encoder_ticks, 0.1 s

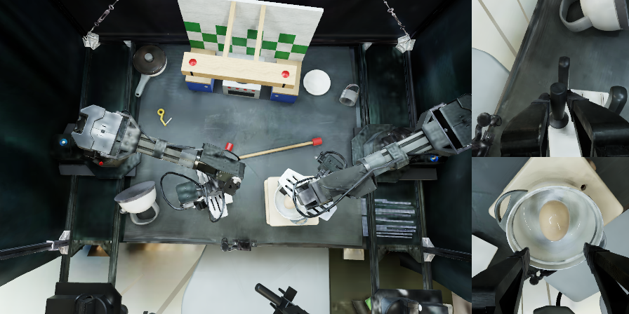R joints 26 0 3 0 85 157, -167 -139 212, -1 0 -100, -64 -76 0, 53. L joints -15 22 -8 -29 105 145, -185 145 161, -33 57 -75, 92 37 -12, 14. Camera -200 22 1029, 18 1 -98, 2 -100 -1
2342,2047,2084,2050,3015,3835,53,1881,2301,1957,1719,3244,3697,14

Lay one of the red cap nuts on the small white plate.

2342,2047,2084,2050,3015,3835,54,1883,2300,1961,1720,3244,3700,0
